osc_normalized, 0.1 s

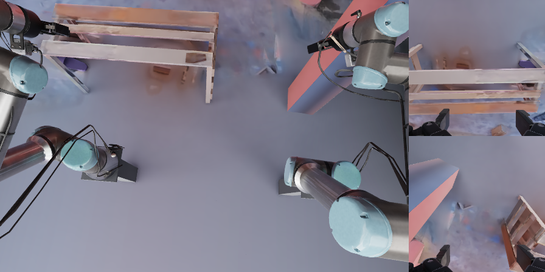R 434 -355 792, 42 12 -90, -38 92 -6, 88. L 369 557 847, 49 -1 -87, 3 100 0, 87. Camera -143 19 1517, 28 2 -96, 8 -100 1

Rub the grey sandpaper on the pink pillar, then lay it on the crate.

[0.047, 0.166, -0.052, -0.013, 0.015, 0.110, -1.00, 0.000, 0.000, 0.000, 0.000, 0.000, 0.000, -1.00]
